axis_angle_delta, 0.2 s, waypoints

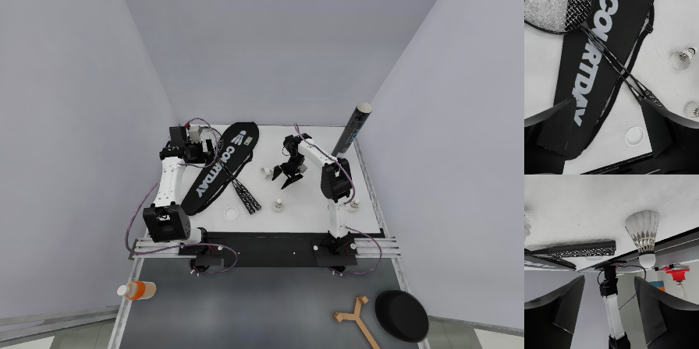R 286 -52 108, -35 33 -88, -76 -65 6, 62. L 360 294 209, 64 -25 -72, -12 -97 23, 86. Camera -172 45 965, 51 -2 -86, 0 -100 2

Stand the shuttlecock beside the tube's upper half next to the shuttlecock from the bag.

right position: 4.6 0.7 0.3; rotation: -0.58 0.07 -0.81 8.8; gripper: 6.3
left position: 0.0 0.0 0.0; rotation: 0.12 -0.98 -0.18 0.1
